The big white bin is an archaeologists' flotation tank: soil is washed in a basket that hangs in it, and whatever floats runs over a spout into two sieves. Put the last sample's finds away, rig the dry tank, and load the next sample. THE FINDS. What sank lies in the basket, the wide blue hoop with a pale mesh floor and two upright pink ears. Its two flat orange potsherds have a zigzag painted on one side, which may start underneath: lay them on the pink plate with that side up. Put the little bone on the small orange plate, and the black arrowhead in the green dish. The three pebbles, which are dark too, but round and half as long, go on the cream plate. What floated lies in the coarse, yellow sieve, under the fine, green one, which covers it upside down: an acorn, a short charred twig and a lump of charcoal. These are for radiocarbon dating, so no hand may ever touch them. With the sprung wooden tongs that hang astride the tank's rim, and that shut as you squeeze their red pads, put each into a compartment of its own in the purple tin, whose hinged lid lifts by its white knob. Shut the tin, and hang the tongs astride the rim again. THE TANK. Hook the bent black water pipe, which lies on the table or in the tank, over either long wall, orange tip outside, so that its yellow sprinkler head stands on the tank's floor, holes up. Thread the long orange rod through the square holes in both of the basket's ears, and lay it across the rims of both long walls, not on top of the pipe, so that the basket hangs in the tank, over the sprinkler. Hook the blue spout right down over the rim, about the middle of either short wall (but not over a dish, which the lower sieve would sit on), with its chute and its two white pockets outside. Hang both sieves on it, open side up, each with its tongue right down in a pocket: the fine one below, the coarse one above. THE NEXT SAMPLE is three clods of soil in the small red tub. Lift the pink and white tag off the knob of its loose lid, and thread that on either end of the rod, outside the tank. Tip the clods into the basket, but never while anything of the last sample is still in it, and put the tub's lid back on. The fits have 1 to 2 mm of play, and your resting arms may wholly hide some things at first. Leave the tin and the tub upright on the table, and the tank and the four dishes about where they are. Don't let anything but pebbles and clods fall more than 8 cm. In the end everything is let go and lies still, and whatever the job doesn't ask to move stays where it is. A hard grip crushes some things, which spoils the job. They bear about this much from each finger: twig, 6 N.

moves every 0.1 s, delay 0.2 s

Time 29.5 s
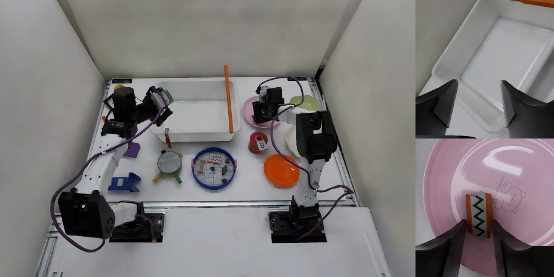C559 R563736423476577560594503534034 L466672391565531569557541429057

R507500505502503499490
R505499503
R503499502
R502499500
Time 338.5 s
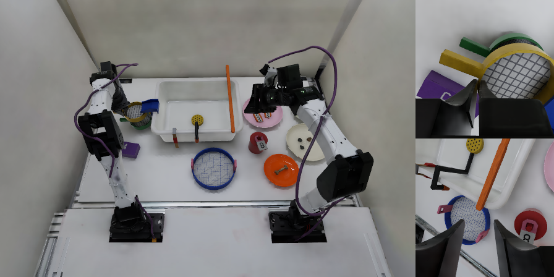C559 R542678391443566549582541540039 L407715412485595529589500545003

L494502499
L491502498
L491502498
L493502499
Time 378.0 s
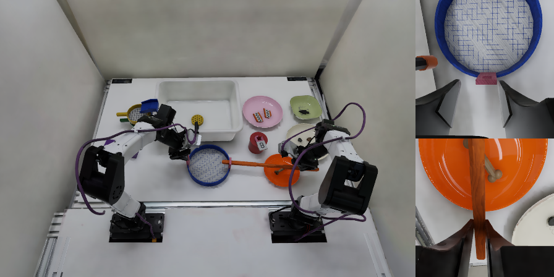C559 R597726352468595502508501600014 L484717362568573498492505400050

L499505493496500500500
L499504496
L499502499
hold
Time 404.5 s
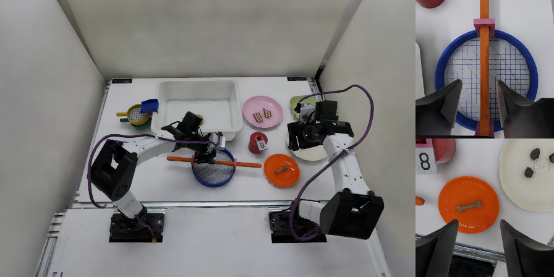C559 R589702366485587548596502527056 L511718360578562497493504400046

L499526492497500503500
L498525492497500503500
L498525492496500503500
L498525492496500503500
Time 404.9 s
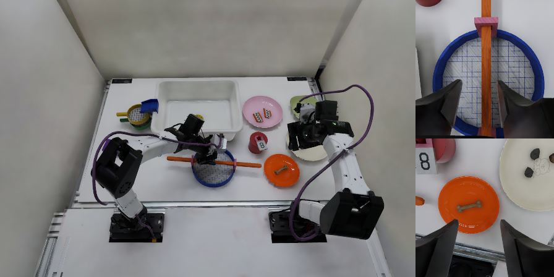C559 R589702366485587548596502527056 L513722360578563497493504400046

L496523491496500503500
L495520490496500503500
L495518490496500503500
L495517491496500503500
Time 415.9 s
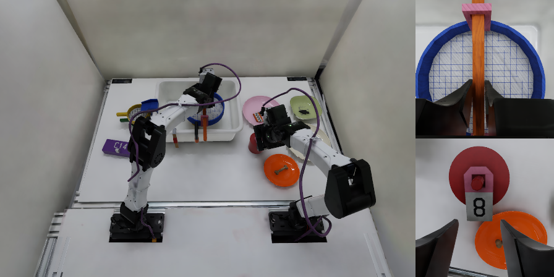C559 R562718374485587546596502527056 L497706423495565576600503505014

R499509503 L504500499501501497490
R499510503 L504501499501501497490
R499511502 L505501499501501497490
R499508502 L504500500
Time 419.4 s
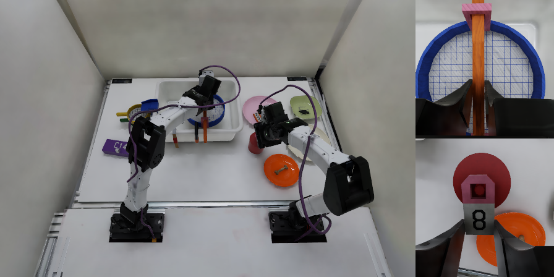C559 R559715375486587547596499529036 L498708423497565576600500504014

R484471494520491489490
R489479495521491488490
R491486495522491487490
R492489496522490487490
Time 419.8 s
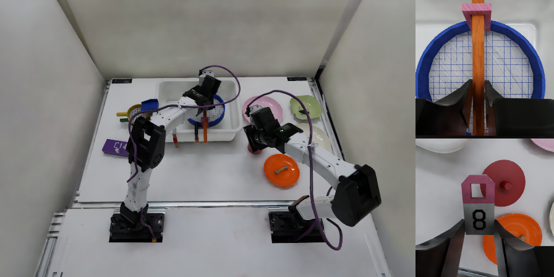C559 R550708371486581557590487541036 L498708423497565576600500504014

R492487499523490488490
R492486501523490489490
R492486502523490490490
R491488502524490490490
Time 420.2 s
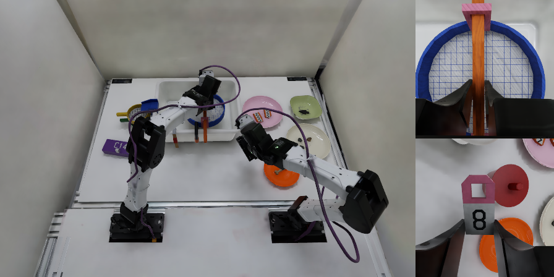C559 R546708366486572568581469549036 L498708423497565576600500504014

R491489502524490490490
R490488502524489490490
R490487503525489491490
R489485503525490491490
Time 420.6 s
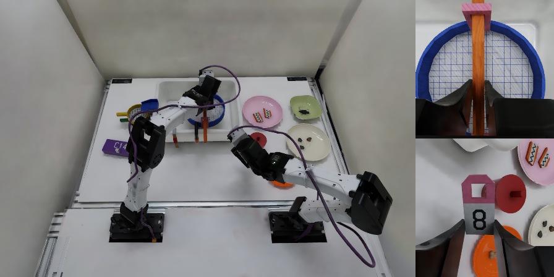C559 R542710363483560578570452553036 L498708423497565576600500504014

R488485502525490491490
R486483502524490491490
R486484502524490491490
R486485503523490490490
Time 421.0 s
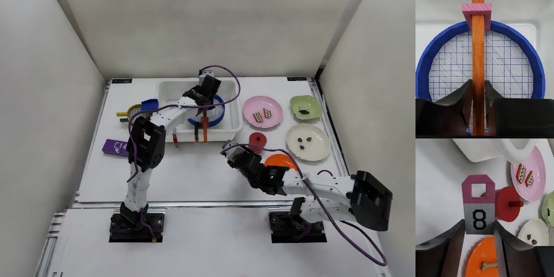C559 R539711361476547585556435551036 L498708423497565576600500504014

R485486502523490490490
R481483503523490489490
R478481502524490490490
R476479503523490490490
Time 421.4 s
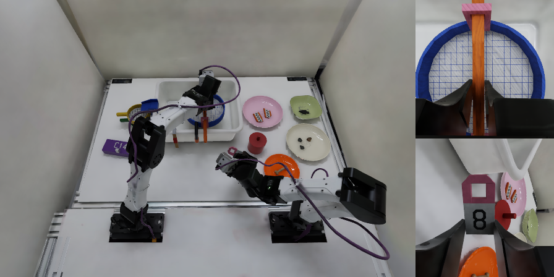C559 R535712359469534589540420545036 L498708423497565576600500504014

R477478503523491491490
R473476504523490491490
R470476504524490491490
R467476505523490491490
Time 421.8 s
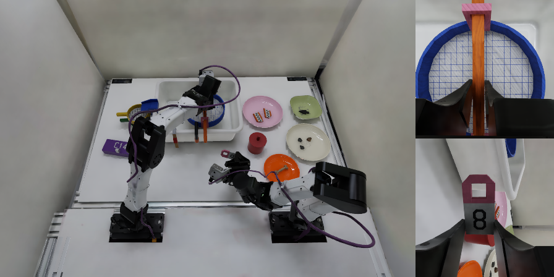C559 R528713359462523589522408533036 L498708423497565576600500504014

R464475505523489492490
R463473506521490494490
R459472507520490497490
R467471506515492502490
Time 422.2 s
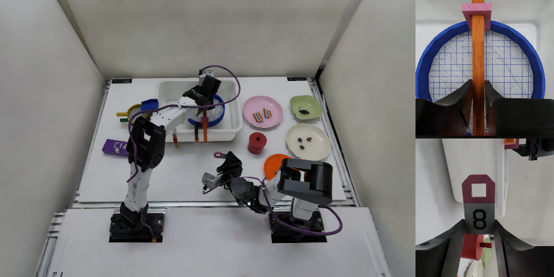C559 R521714360456514589503402517036 L498708423497565576600500504014

R473475506513493503490
R478478507511494503490
R481482512509496503490
R485484515507497503490
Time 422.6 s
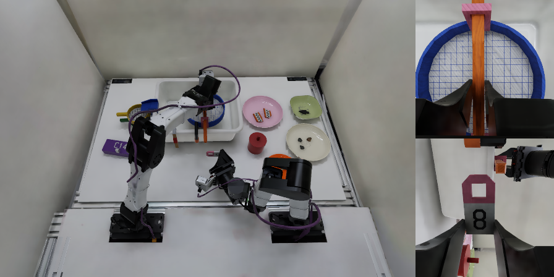C559 R514711360451506587498400505036 L498708423497565576600500504014

R490483516505498504490
R492483516504498505490
R491485512504498505490
R491486512503498505490
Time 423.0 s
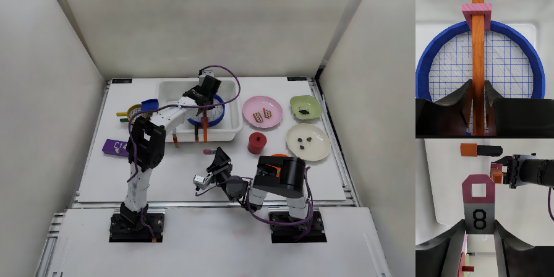C559 R511711363449503586496400502036 L498708423497565576600500504014

R491487512503498505490
R492487513503498504490
R492487511503498504490
R492488508503498504490
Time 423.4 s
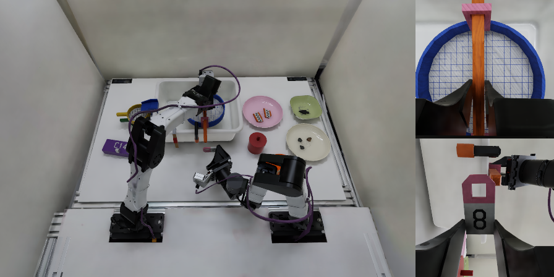C559 R511710365448503586497400501036 L498708423497565576600500504014

R491488506503498504490
R492488505503499504490
R492488505503499504490
R493488506503499504490
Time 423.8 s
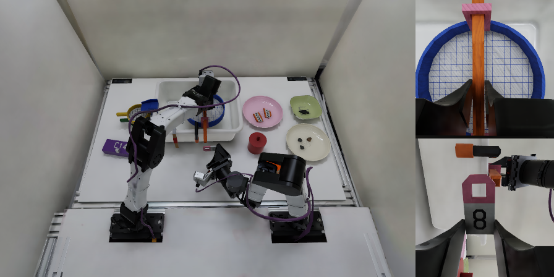C559 R511710366448503585497400501036 L498708423497565576600500504014

R494489505503499504490
R497492503502500503490
R499494501
R499494500
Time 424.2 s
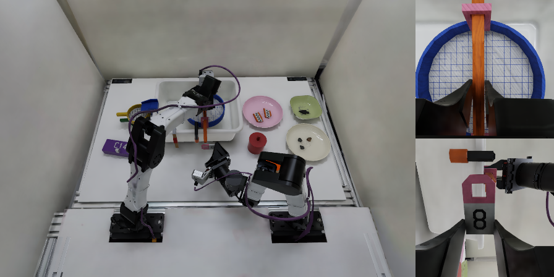C559 R509709367447501585498400500036 L498708423497565576600500504014

R500495500
R500495500
R500495500
R500495499
R500495500
R501496500
R501496500
R501496500
R501495500
R501495500
R500495500
R500496500
R501496500
R501496500
R500496500
R500493501499498502490
R500491502497497502490
R500490502497497503490
R500494502496497501490
R499507500494497497490
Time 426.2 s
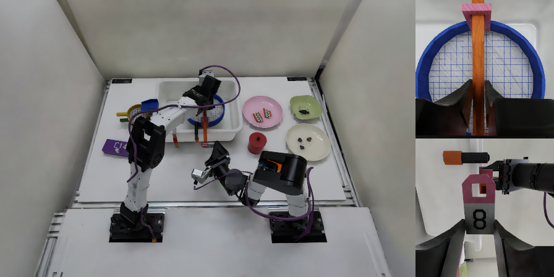C559 R509705368447498585502400498036 L498708423497565576600500504014

R499516499494498493490
R499519499494498492490
R499520499494499491490
R499520499494499491490
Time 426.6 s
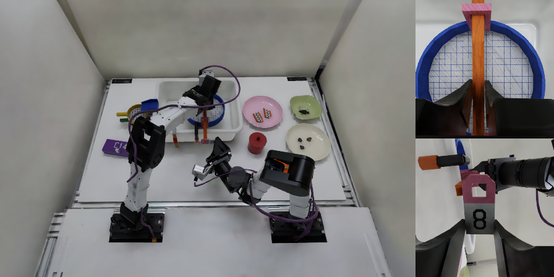C559 R509701368446493584509400498036 L498708423497565576600500504014

R500520500494499491490
R500520500494499490490
R500522500494500489490
R501524500494500488490
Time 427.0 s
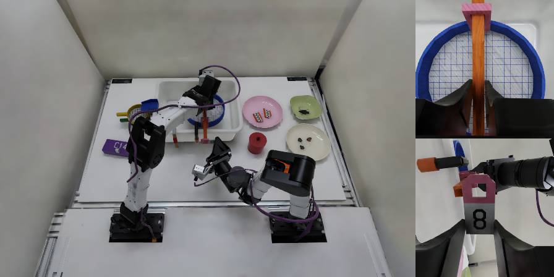C559 R508700368445492583511401498036 L498708423497565576600500504014

R501525500495500488490
R501522500496500489490
R501518500497500491490
R501515500497500492490
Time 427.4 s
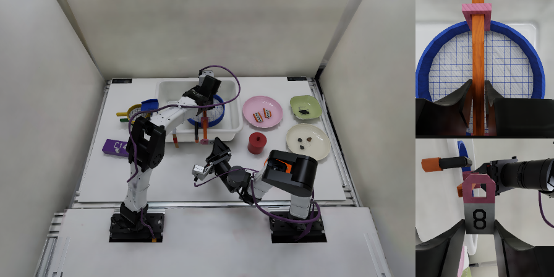C559 R508701368445496583508400500036 L498708423497565576600500504014

R501511500498501494490
R501507500499501496490
R501502500
hold
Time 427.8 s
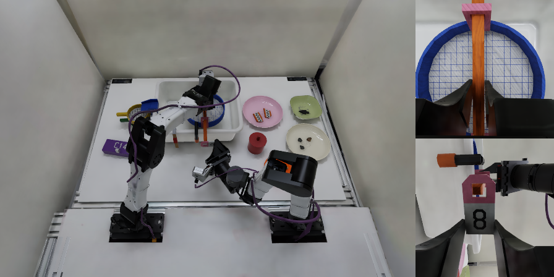C559 R509705368445502583502400503036 L498708423497565576600500504014

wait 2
R500499503
R501499506
R500499509
R499499511
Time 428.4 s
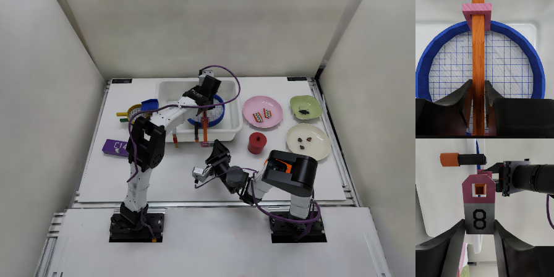C559 R509706368445502583501400503036 L498708423497565576600500504014

R497500511
R495499510
R495499511
R495497513
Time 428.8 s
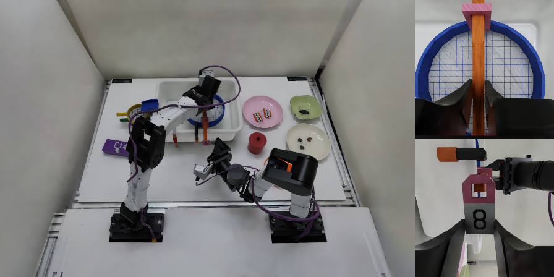C559 R510706371445503584500400503036 L498708423497565576600500504014

R495497514
R495498515
R496498515
R496498514
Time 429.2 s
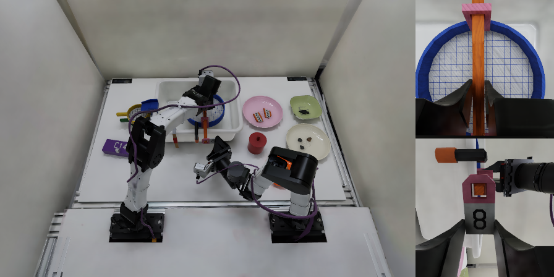C559 R509706373444503583500400503036 L498708423496565576600500505014

R496498512
R495498510
R496498508
R496498506
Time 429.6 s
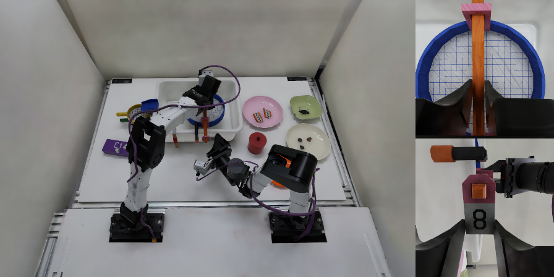C559 R509706376444503583500400503036 L498708423496565576600500505014

R496498505
R496498505
R496498505
R496498504
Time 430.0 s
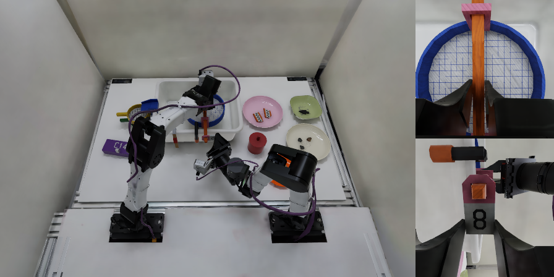C559 R509706376444503583500400503036 L498708423496565576600500505014

R497498502
R498498501
hold
hold
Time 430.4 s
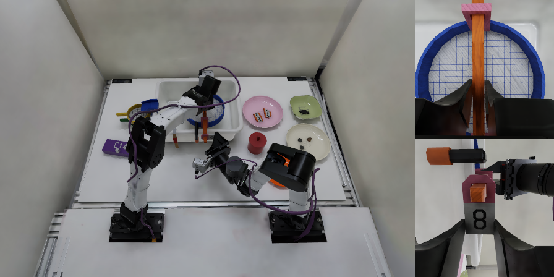C559 R509706377445502583501400503036 L498708423496565576600501504014

hold
R500499500500500500540 L500500500500500500533
R500499500500500500540 L500500500500500500533
R500499500500500500540 L500500500500500500530
R500499500500500500513
R500500499500500500509
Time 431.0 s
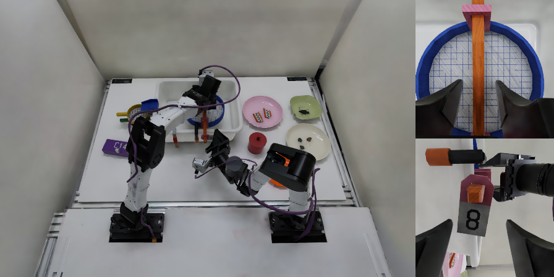C559 R508706377445502583501400503073 L498708423496565576600500504045

R500500499500500500505
hold
hold
hold
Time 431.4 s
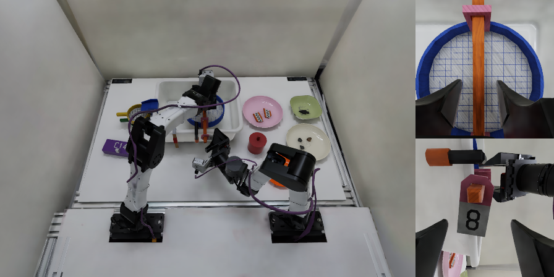C559 R508706377445502583501400503084 L498707423496565576600500504046

R504500497 L501498500
R507501494 L500494499
R510502492 L500491499
R513503489 L500488498
R515502487 L500482498501500501500
R515499486 L500477498
R514495485500501504500 L499475496
R514493484500501506500 L498475495
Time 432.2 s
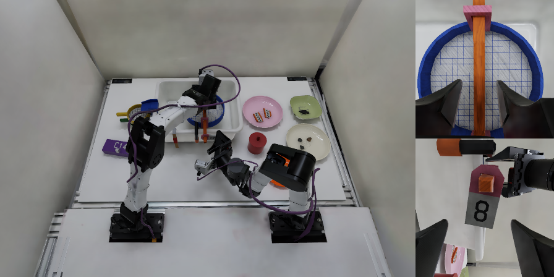C559 R511709376446505584498400505084 L498706423496565576600501504046

R516491486496504511500 L491474492
R519493489492507515500 L485473490501500500500
R522495492489510518500 L476473488
R523500493486511519500 L469474487
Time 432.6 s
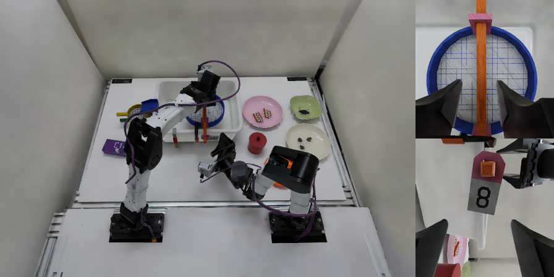C559 R515708374448505585501400506084 L497700422497564577600500504046

R525507493485512518500 L464484486
R526511492484512517500 L464493487496500502500
R528512492484512517500 L465499486495501503500
R529512491484512517500 L466501485494502503500
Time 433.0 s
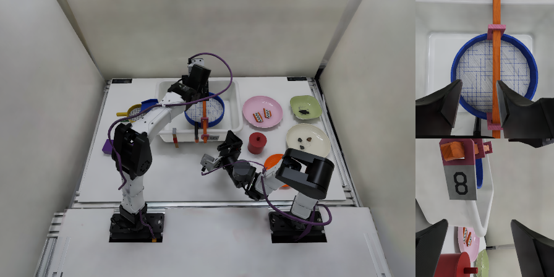C559 R520704374456504590521403514084 L489688419497560580600497506046

R529512492485512518500 L464500485495502503500
R530514493485512517500 L463498485495502502500
R532516494484513517500 L465499485496502502500
R535516495483514517500 L467501486495503502500
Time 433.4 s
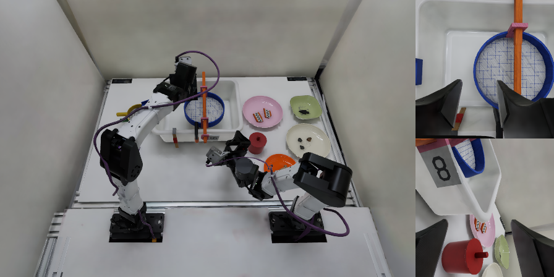C559 R526702373465507593540411522084 L478684415496560580600498507046

R537516496483515518500 L468504485495503502500
R536516496484515518500 L467504485495503502500
R534517496484515518500 L467506484495503502500
R533516497483514518500 L469505485495503502500
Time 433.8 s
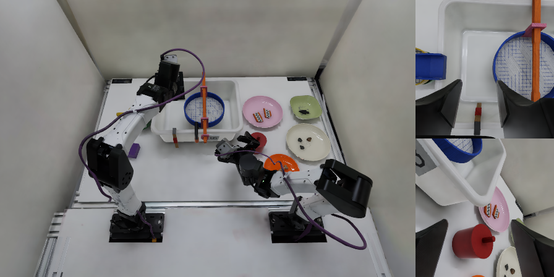C559 R534702373474514596559424527084 L466679412495560580600498507046

R530514498484514519500 L469504485496503501500
R527510499484513519500 L468505484496503501500
R522510499484512520500 L467506483495503501500
R521512500483512521500 L467505483496503501500
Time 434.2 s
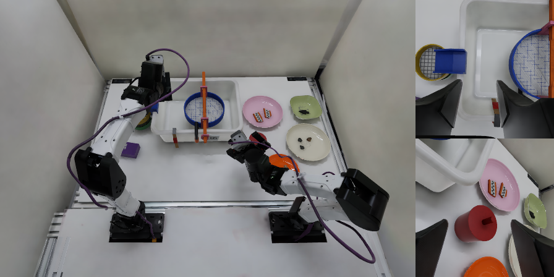C559 R545703373485523596575439526084 L455676408495559580600498508046

R519513500483511520500 L469505484496503500500
R515513499483509519500 L472508485496503500500
R508512497486506515500 L480510488496503500500
R506511498486506516500 L485511491496504500500
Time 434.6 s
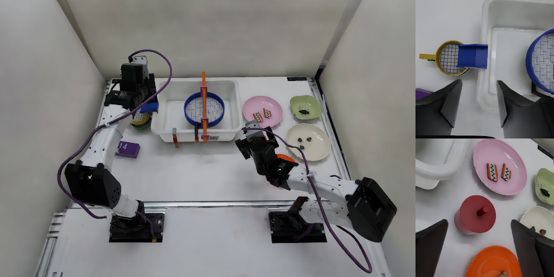C559 R552704375494534594588457521084 L442673403493558581599498510046

R505509499486507516500 L489512493495504500500
R504507499489506514500 L493513495495504499500
R503507502488507514500 L497514497495503499500
R501510502487507514500 L502514498495503499500
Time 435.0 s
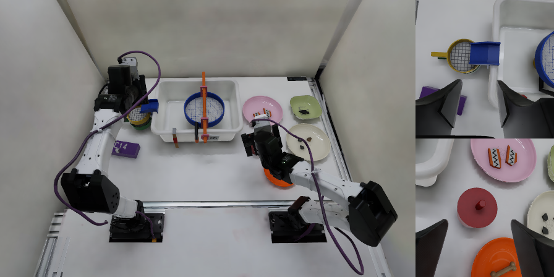C559 R556705377496544590594472517084 L436671400493557582599498510046

R500509502488506512500 L504515498495503499500
R500508503490506512500 L503515498495502500500
R498509502490505511500 L503514498495502500500
R498509503490506511500 L502512499496502500500
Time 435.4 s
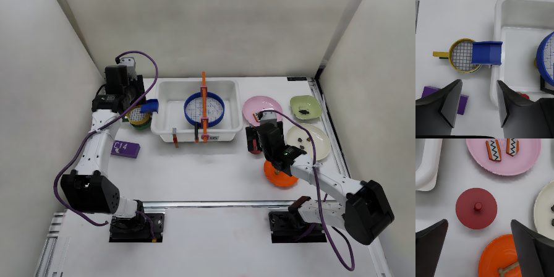C559 R558706379498552586598484512084 L435671400493557582600498509046

R498507504491506510500 L502509500497502500500
R498506503493505509500 L502508501
R497505501494503507500 L501506502
R497505500495502505500 L500504502
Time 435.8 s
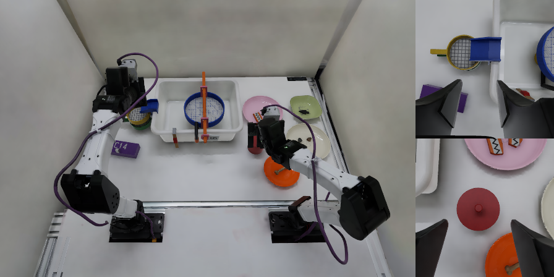C559 R558707380499558582600494506084 L435673399495559580600498508046

R497504499496501504500 L500503502
R497503499497500503500 L500502502
R498502498
R498502499
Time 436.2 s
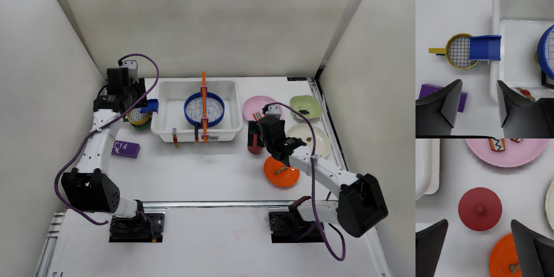C559 R558708381498561580600497505084 L436675399495561579600498507046

R498501499
hold
hold
hold
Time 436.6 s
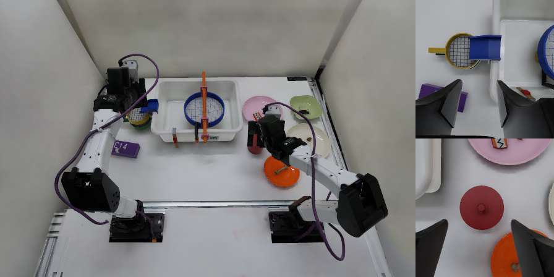C559 R557708380497562579600499505084 L436675399495561579600498507046

hold
R501507506501500499460
R501513510501500499460
R501516513502500499462
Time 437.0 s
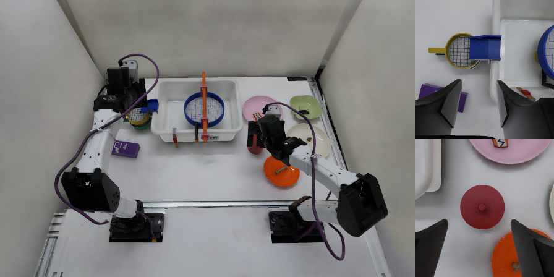C559 R557709380497562578600499505078 L436675399495561579600498507046

R500516512502500499488
R500514509503499499493
R500514506
R502515504
